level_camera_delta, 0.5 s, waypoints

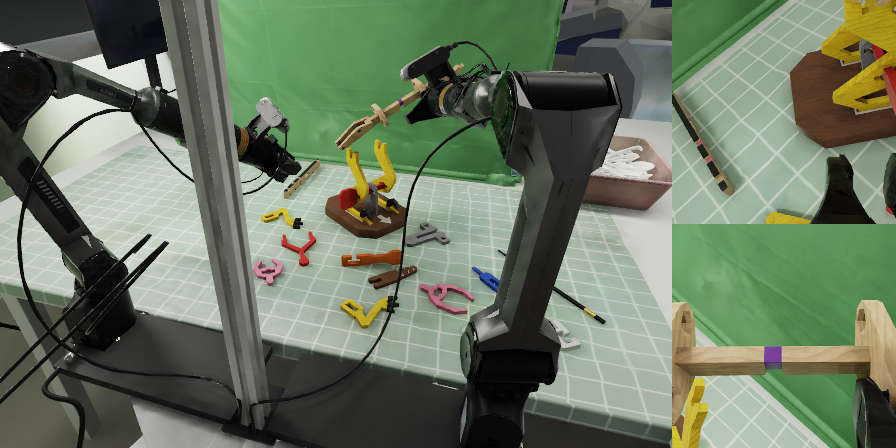R 183 248 862, -14 26 96, 85 -46 25, 8. L -89 362 801, 62 53 58, 51 28 -81, 24. Camera 531, 0 54 84, 100 0 0

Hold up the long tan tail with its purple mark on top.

R393478404526444463492 L507455423550554501499
